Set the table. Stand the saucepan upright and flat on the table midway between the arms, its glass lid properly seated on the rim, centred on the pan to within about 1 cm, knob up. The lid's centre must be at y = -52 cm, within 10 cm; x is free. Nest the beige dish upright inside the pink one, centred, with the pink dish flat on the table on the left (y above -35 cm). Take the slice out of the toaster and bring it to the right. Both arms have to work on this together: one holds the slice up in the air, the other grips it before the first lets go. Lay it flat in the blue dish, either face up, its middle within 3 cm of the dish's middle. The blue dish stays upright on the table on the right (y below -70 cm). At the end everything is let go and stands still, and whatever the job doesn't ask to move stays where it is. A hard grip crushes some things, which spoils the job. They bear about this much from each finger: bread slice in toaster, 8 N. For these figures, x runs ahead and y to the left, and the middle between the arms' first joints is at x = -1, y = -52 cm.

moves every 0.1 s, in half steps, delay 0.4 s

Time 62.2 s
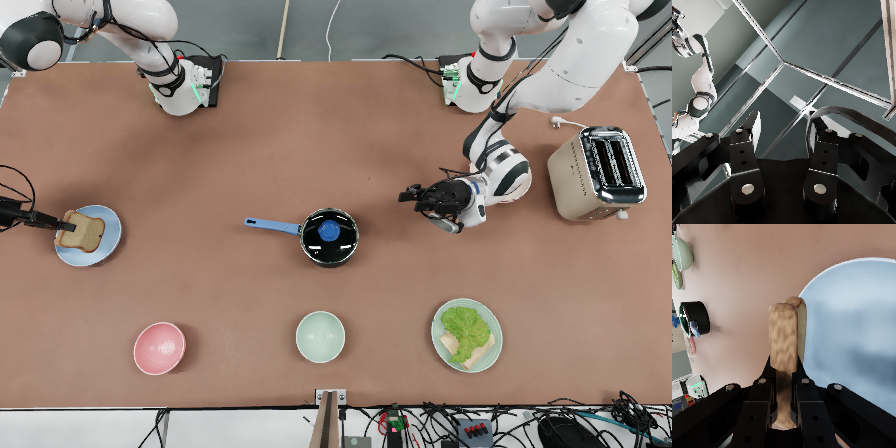C571 R309730324574567491434575509013e336619395 L538678326418453468555447436050e620609405

R486552492
R484540492
R484530490
R482524490
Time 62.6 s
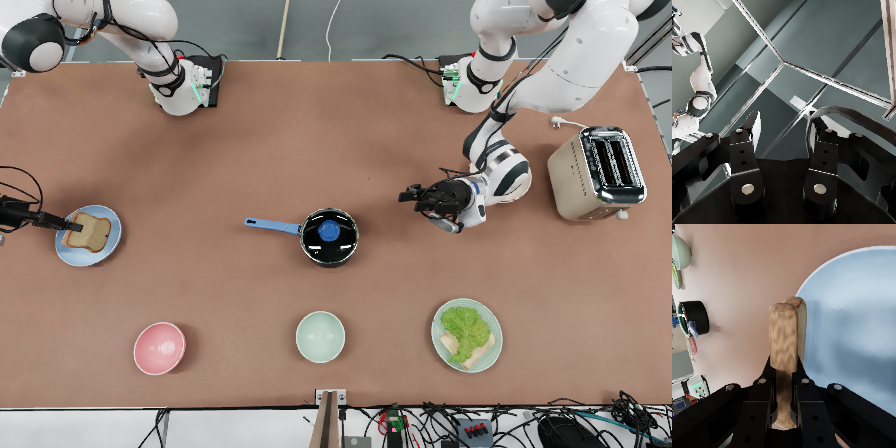C571 R312734325575566491435575510013e336620394 L538678326418453468555447436050e620609405

R482522488
R484522488
R484524488
R480532490496500502537
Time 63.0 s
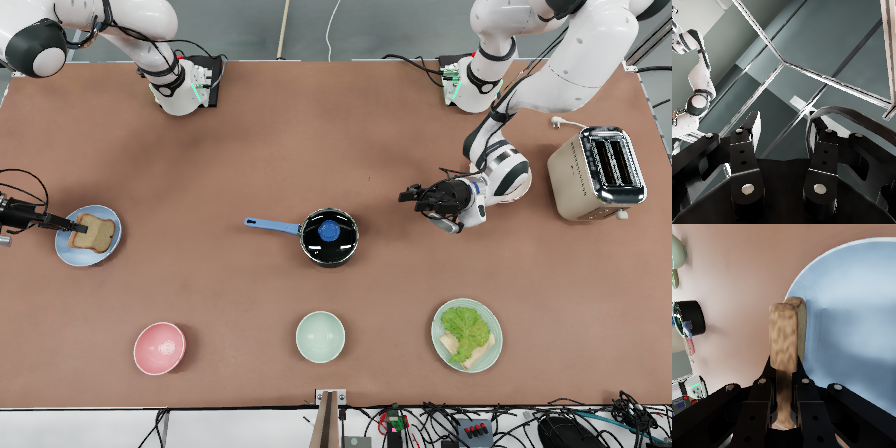C571 R312737325575566491435575510013e336622393 L538678325418453468555447436050e620609405

R476540490496500502537
R468544492496500502535
R458546494498500502522
R452544491498500504509
R446542489
